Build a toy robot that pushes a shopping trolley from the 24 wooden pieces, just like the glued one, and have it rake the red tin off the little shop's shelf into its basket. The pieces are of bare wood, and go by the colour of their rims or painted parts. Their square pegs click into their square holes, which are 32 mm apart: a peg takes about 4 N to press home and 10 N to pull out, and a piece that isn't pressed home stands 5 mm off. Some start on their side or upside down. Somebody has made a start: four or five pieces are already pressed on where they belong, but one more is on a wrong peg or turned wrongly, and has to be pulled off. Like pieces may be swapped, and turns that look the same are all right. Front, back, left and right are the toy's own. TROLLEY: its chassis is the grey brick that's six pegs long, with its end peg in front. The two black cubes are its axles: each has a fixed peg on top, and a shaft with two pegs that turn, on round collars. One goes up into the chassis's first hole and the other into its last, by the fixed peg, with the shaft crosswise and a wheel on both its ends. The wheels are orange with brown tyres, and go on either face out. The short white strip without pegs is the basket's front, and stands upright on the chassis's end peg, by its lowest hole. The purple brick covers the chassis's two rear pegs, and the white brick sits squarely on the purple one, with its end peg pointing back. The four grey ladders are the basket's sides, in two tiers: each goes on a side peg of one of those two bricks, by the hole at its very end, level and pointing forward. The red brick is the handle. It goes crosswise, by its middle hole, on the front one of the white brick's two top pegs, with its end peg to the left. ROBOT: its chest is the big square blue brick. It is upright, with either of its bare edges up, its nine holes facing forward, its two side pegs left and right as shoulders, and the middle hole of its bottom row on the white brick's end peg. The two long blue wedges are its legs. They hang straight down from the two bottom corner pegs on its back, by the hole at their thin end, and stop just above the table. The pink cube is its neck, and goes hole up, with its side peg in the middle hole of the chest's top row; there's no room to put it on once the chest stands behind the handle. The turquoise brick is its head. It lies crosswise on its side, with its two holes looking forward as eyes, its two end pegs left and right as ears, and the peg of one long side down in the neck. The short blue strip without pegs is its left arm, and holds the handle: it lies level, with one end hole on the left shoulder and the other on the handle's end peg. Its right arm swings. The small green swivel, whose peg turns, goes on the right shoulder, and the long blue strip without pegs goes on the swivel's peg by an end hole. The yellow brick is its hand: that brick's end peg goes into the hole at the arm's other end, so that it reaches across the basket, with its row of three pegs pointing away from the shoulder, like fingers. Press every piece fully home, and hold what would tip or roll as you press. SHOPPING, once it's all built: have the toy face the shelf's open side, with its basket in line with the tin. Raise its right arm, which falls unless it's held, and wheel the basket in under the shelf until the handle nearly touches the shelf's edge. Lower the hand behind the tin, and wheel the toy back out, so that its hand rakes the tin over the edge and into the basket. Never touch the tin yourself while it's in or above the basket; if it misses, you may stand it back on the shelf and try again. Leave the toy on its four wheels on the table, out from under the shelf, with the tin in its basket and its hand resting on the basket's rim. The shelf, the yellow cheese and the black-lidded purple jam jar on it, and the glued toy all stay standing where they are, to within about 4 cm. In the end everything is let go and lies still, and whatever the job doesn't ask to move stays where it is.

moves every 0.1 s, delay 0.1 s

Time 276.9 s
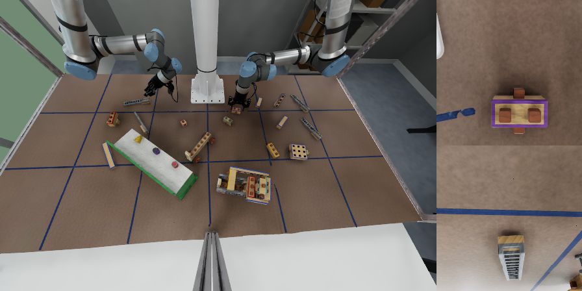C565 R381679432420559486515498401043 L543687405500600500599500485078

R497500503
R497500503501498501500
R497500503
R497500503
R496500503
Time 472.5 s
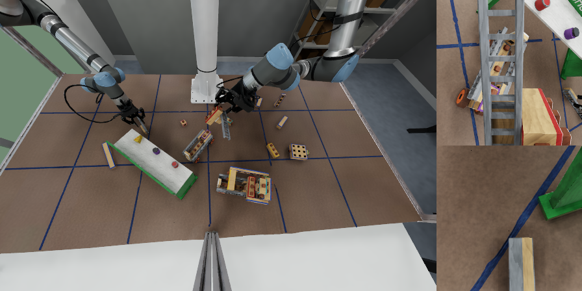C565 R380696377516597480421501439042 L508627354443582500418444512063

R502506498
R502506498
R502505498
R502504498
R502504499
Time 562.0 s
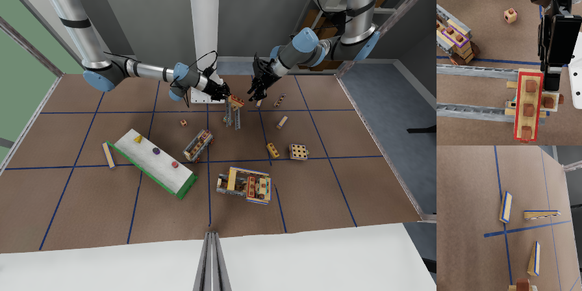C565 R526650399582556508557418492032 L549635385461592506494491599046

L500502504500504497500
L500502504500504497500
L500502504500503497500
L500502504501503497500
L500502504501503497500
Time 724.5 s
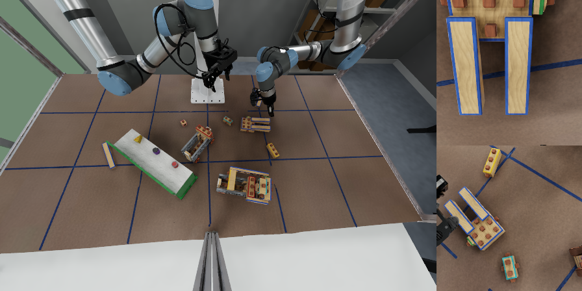C565 R512616380527596497426519435088 L598668384548587493514500599042

R514507502502506502500 L520497497
R514507502502506502500 L521497497
R515508502502507502500 L522497497
R515508502503508502500 L524496497
R516508501503508503500 L524496497
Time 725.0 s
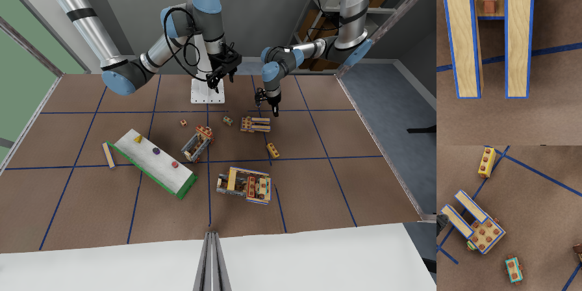C565 R516619381525597497421519441088 L604667384548587493514500599042

R516508501503508503500 L525496497
R516508501503508503500 L525496497
R513507502502506502500 L521497497
R513507502502506502500 L520497497
R513507502502506502500 L521497497
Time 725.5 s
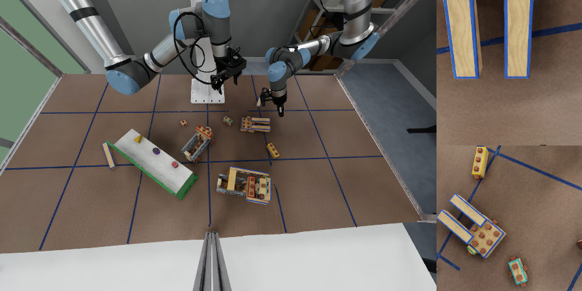C565 R520621381522597498417518448088 L611666383548587493514500599042

R514507502502507502500 L522497497
R515507502502508502500 L524497497
R516507502502508502500 L524497497
R516508502502508502500 L525497497
R516508502502508502500 L525497497
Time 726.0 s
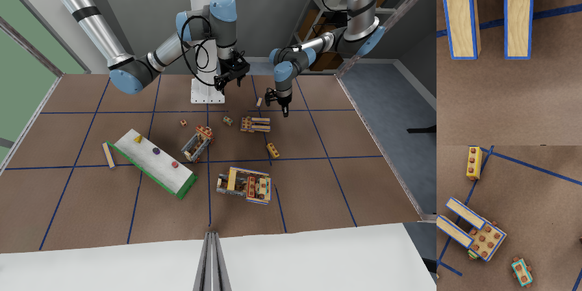C565 R524623381520598498412517455088 L618665382548587493514500599042

R513506502501506502500 L521498497
R513506502501506502500 L521497497
R514506502501506502500 L521497497
R514507502502507502500 L522497497
R515508501502508503500 L524497497
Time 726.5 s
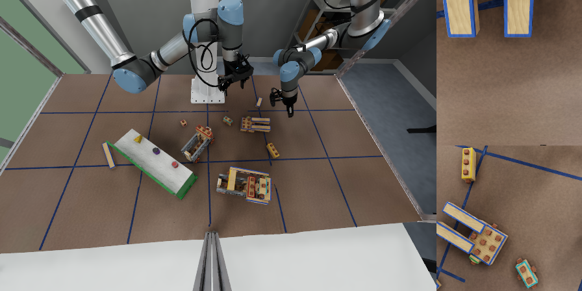C565 R528625381518598498409516461088 L624664381548587493514500599042

R516508501502508503500 L525497497
R516508501502508503500 L525498497
R516508502502508502500 L526498497
R513506502501507502500 L521498498
R514506502501507502500 L522498498
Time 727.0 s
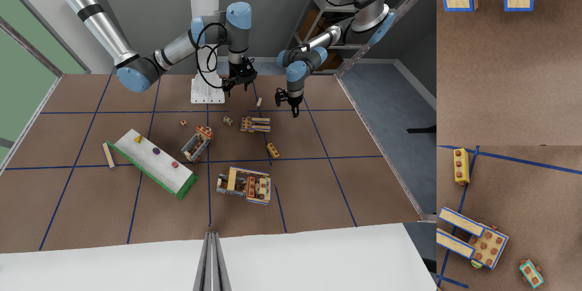C565 R532627381515599499406514470088 L631663380548588493514500599042

R514506502501507502500 L522498498
R515507502501507502500 L523498497
R516507502501507502500 L525498497
R517508502501507502500 L525497497
R517508502502508503500 L526497497
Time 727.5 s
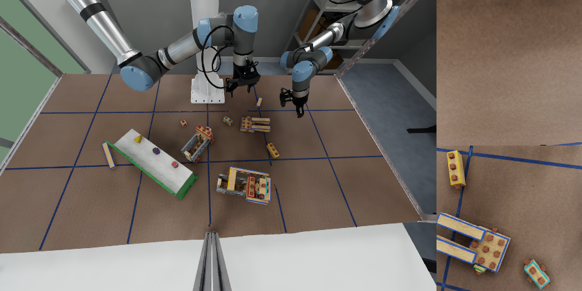C565 R536630382513599499403512477088 L637662379548588493514500599042

R517508502502508503500 L526497497
R514507502501507502500 L522498498
R515507502501507502500 L522498498
R516508502501507502500 L522497498
R518508502501508502500 L523497497
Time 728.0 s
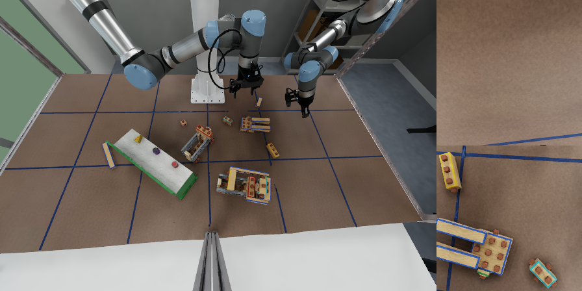C565 R541632382510600500402510485088 L644661378548588493514500599042

R519509502501508503500 L524497497
R520510502501508503500 L525496497
R521510502501509503500 L526496497
R519509502501508503500 L523497498
R519509502501508502500 L521497498
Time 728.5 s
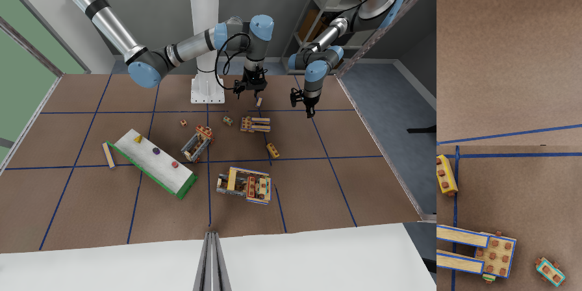C565 R546635382507600500400507494088 L651660377548587493514500599042

R520509503501507502500 L519498498
R520510503501507502500 L517498498
R521510503500507502500 L516498499
R520509502500507502500 L514498499
R519509502500506502500 L513498499
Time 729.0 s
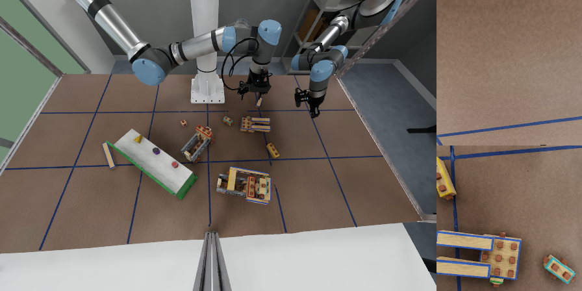C565 R552638382504600500400504501088 L655659376548587493514500599042

R517508502500506502500 L512498499
R516507502500505502500 L511498499
R514506502500505502500 L510499499
R511505502500504501500 L508499500
R510504502500503501500 L506500500
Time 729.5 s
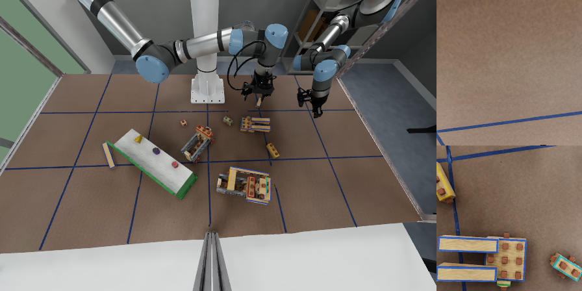C565 R556640383502600500400502508088 L658658376548587493514500599042

R510504502 L505500500
R510504502501502501500 L503501500
R509504502 L503501500
R509503502 L502501501
R508503502500502500500 L502501501
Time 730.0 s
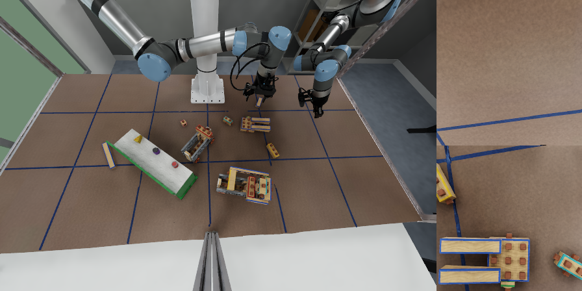C565 R559641383501600500400501509088 L659658376548587493514500599042

R508503502
R507502502
R506502502
R506502502500501501500
R505502502
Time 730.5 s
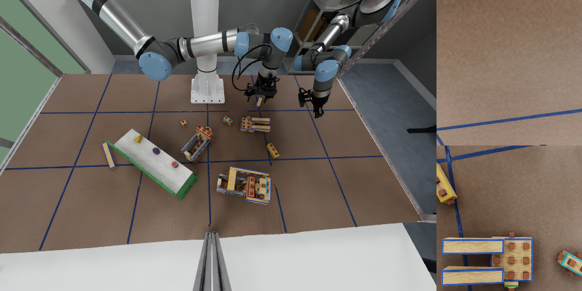C565 R560642383501600500401501511088 L659658376548587493514500599042

R505502501
R505501501
R505501501500501500500
R505501501
R505501502
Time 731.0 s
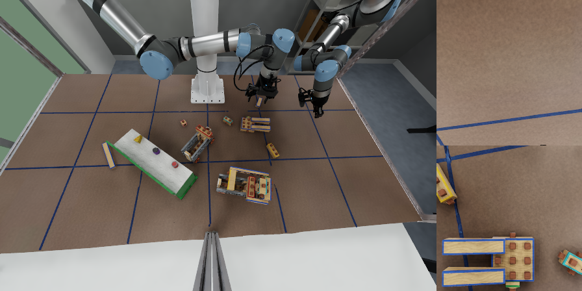C565 R561643383500600500401500512088 L659658376548587493514500599042

R505502502
R505502502500501500500
R505502502
R504501501
R504500501
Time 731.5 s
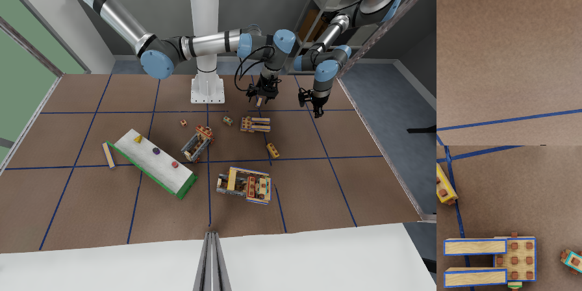C565 R562644383500600500401500513088 L659658376548587493514500599042

R503500501
R502500501
R502500502
R501499502
R501499502
hold
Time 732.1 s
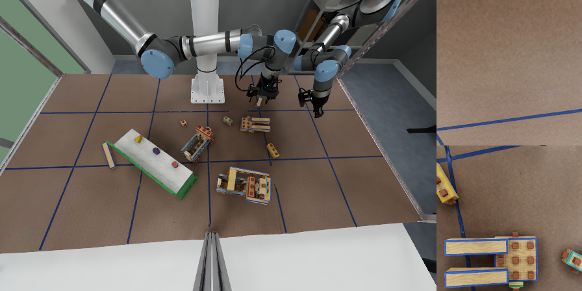C565 R563644383500600500401500513088 L659658376548587493514500599042

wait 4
R500506499
R500512499
R500518500
R499524500
R499525500
R498526500
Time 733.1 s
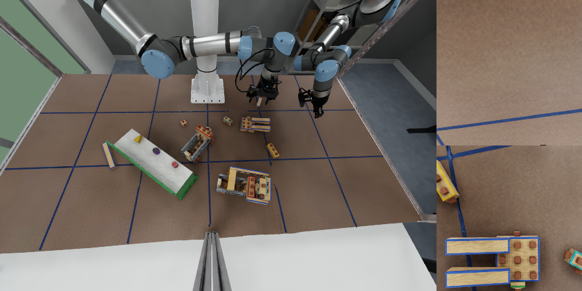C565 R564647383501600500401501513088 L659658376548587493514500599042

R499527500
R498528500
R498528499
R498529499
R498529499
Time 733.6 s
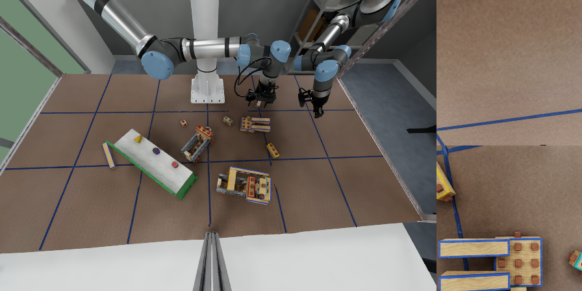C565 R564654384501600500401501513088 L659658376548587493514500599042

R498529500
R498523500
R498523500
R498523500
R498525500
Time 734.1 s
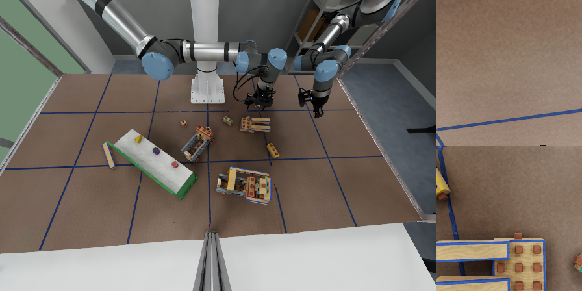C565 R564660384501600500401501513088 L659658376548587493514500599042

R498527500
R498528500
R498529500
R498529500
R498523499
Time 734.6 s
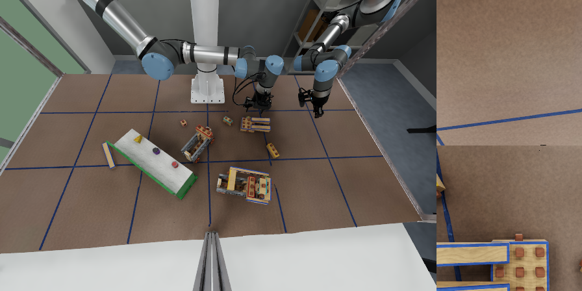C565 R564667384501600500401501513088 L659658376548587493514500599042

R498523499
R498524499
R498526500
R498527500
R498528500
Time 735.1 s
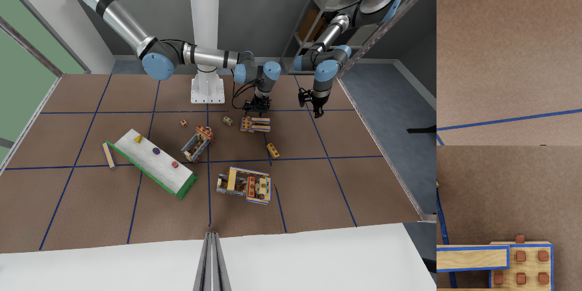C565 R564673384501600500401501513088 L659658376548587493514500599042

R498528500
R498527500
R498526500
R499524500
R499522500
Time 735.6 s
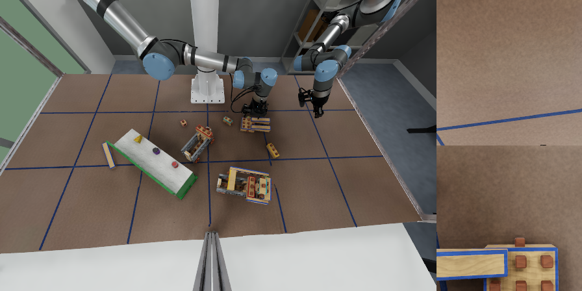C565 R564682384500600500401500513088 L659658376548587493514500599042

R499520500
R499518500
R499516500
R500515500
R500514500
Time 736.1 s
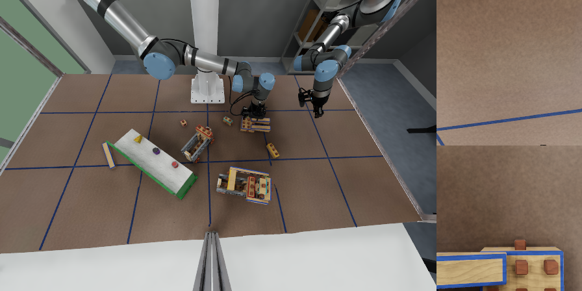C565 R564686384500600500401500513088 L659658376548587493514500599042

R500512499
R499511499
R499510499
R499510500
R499509500
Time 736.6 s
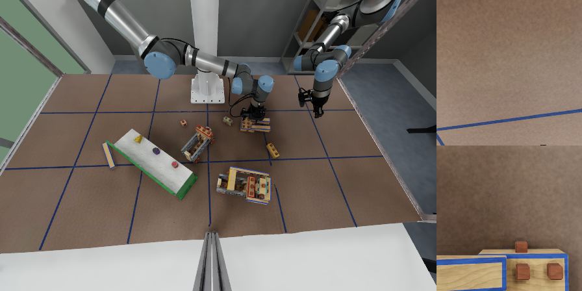C565 R564689384500600500401500513088 L659658376548587493514500599042

R500508500
R500507500
R500507500
R499506500
R499506500
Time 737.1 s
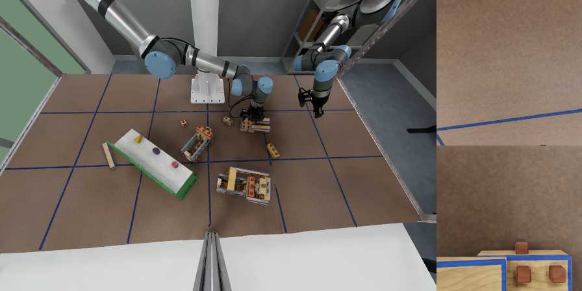C565 R564691384500600500401500513088 L659658376548587493514500599042

R499505500
R499505500
R499505500
R499505499
R499506499
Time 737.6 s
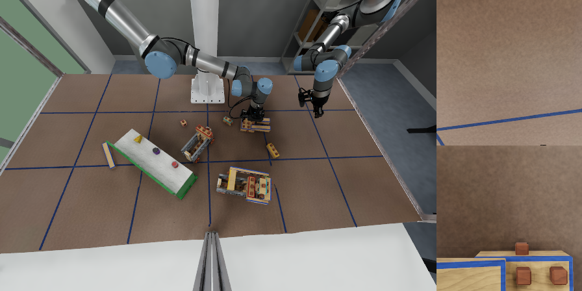C565 R564693384500600500401500513088 L659658376548587493514500599042

R500506499
R500506500
R500506500
R499505500
R499503500
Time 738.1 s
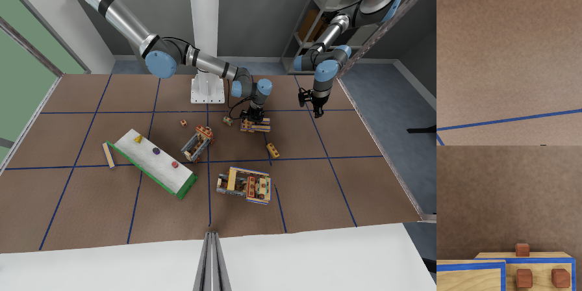C565 R564694384500600500401500513088 L659658376548587493514500599042

R499502500
R499502500500501500460
R499502500500501500460
R499502500500501500460
R499502499
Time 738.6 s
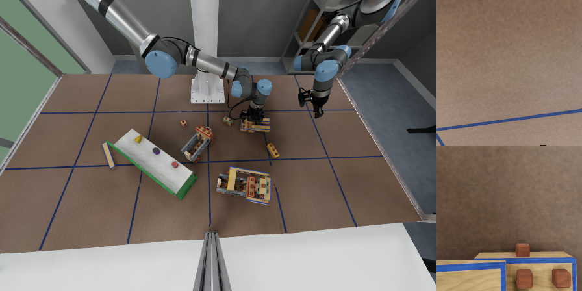C565 R564694384501600500401500514081 L659658376548587493514500599042

R499502499500500500460
R498502499500500501460
R498502499500500501460
R498502499500500501460
R500500500
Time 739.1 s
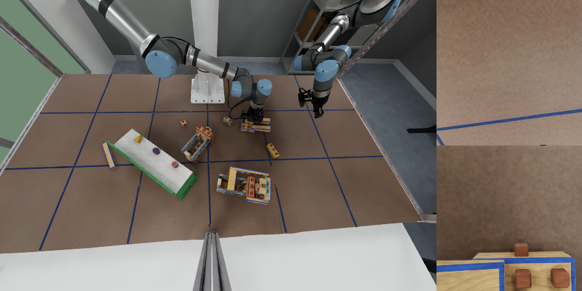C565 R564694384500600500401500514078 L659658376548587493514500599042

hold
R500499500
R497495501
R497494501
R497493501
R498494501
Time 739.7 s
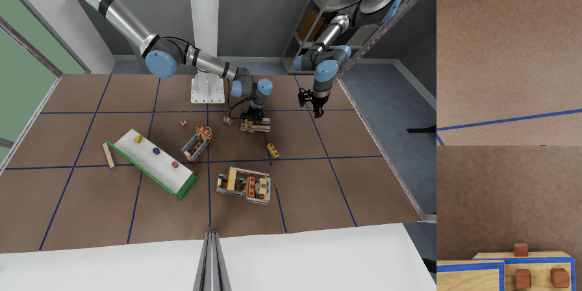C565 R563693384500600500401500514078 L659658376548587493514500599042

R499495501
R500497500
R500498500
hold
hold
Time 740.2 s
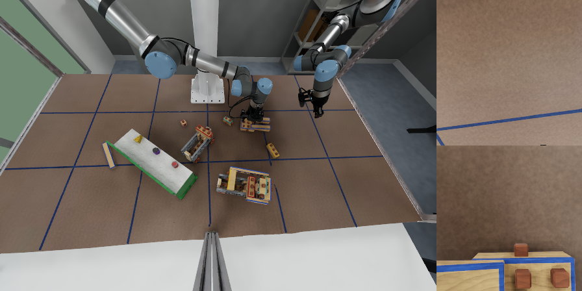C565 R563693384500600500401500514078 L659658376548587493514500599042

R500490500
R500482500
R497473500500494499490
R494468499500487499490
R486468498500480499490
R479471497500474499490
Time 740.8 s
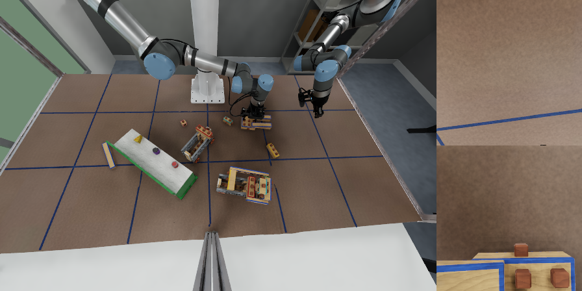C565 R562686385500600500400500507078 L659658376548587493514500599042

R475477498500474500490
R474482498500476500490
R474487498500478500490
R477490498500482500490
R478492498500483500490
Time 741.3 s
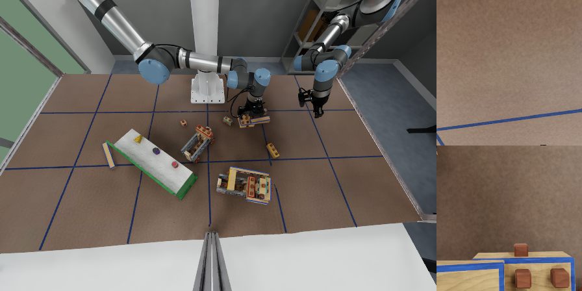C565 R555680385500600500402500482078 L659658376548587493514500599042

R478493498499484500490
R477494498499484500490
R476494497499484500490
R476495497500484500490
R475496497500484500490
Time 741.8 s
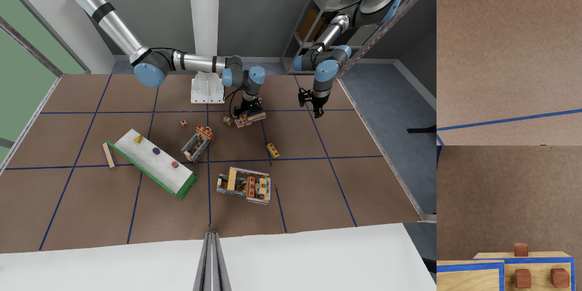C565 R548678385500600500406500466078 L659658376548587493514500599042

R475496497500484500490
R475496498500484500490
R480497498500488500490
R480497498500488500490
R480497498500488499490
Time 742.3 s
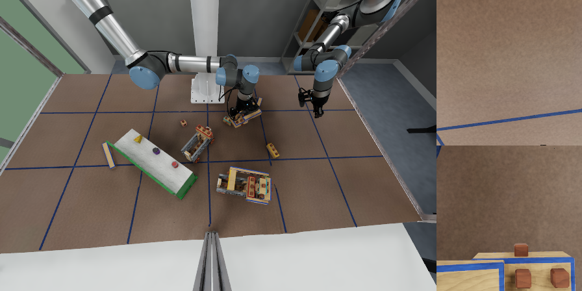C565 R542677385500600500413500451078 L659658376548587493514500599042

R478497498500487499490
R477498498500486499490
R479498498500488500490
R479498498500487500490
R478498498500487500490
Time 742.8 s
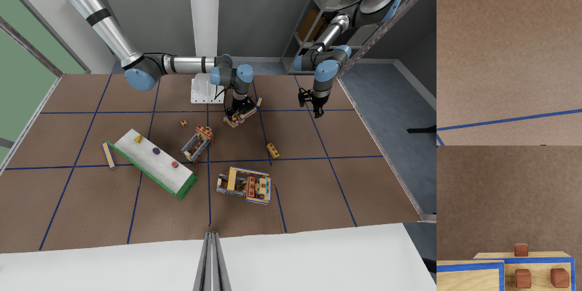C565 R535677385501600500420501440078 L659658376548587493514500599042

R477498498500487500490
R476498498499487500490
R477498498499488500490
R477498497499487500490
R477499497500487500490
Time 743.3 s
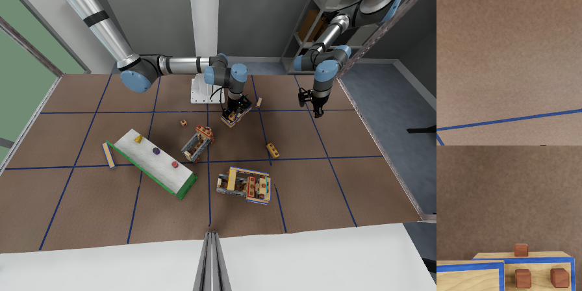C565 R528676385501600500429501430078 L659658376548587493514500599042

R476499497500487500490
R476499497500487500490
R476499498500487500490
R476499498500487500490
R476499498500487500490
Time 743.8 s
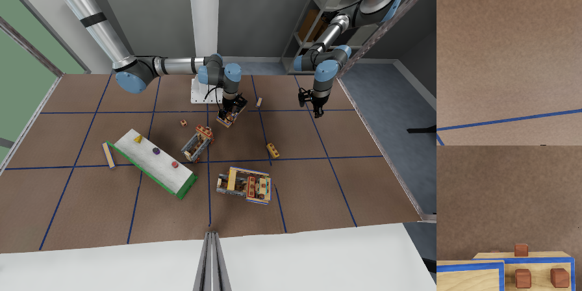C565 R521676384501600500439501421078 L659658376548587493514500599042

R476499498500487500490
R475499498500487500490
R475499498500487500490
R481499498500490500490
R481499498500490500490
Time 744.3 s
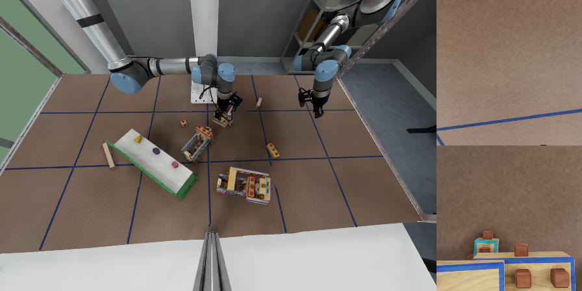C565 R514676384501600500450501413078 L659658376548587493514500599042

R480499498500490500490
R478499498500489500490
R477499498500489500490
R476499498500488499490
R480499498500490499490
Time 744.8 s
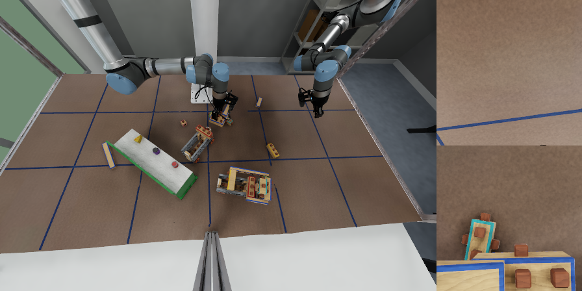C565 R508676384501600500460501408078 L659658376548587493514500599042

R480499498500490499490
R480499498499490500490
R478499498499489500490
R477499498499489500490
R476500498500488500490
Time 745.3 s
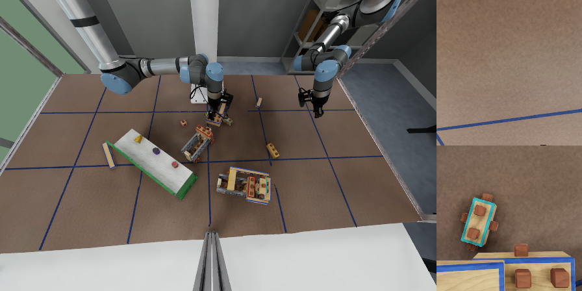C565 R501676384501600500471500404078 L659658376548587493514500599042

R479500498500490500490
R478500498500490500490
R478500498500490500490
R477499498500489500490
R476499498500489500490
